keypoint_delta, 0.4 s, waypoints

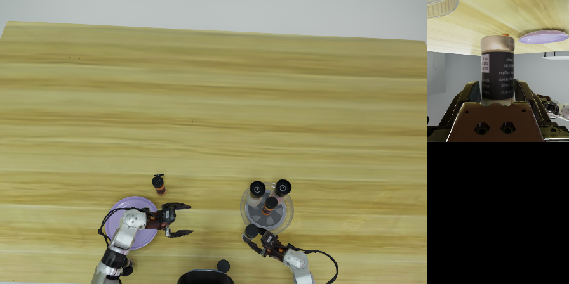R 138 1070 196, -77 34 55, -58 -1 -81, 37. L -57 994 226, 93 35 11, -12 0 99, 65. Camera 1218, 2 90 44, 100 -2 0

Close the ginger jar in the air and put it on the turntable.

R491507507502503492541503556 L453514484480497536508498533
